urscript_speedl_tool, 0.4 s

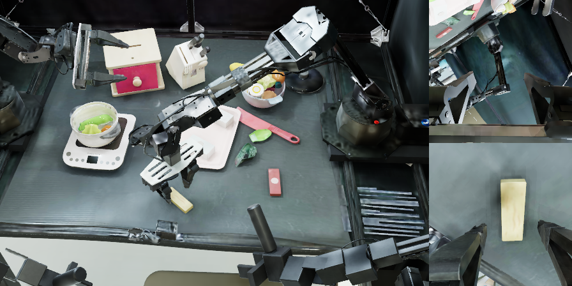R -92 942 699, -1 100 -1, 71 1 71, 50. L -221 762 952, 99 15 1, 7 -51 86, 69. Camera 980, -1 74 67, 100 1 0

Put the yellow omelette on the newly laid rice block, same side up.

speedl(in_tool([0.000, 0.000, 0.027, -0.03, 0.01, 0.03]), a=5) # right
rq_move(71) # right
speedl(in_tool([0.000, 0.000, 0.000, 0.00, 0.00, 0.00]), a=5) # left
rq_move(0) # left
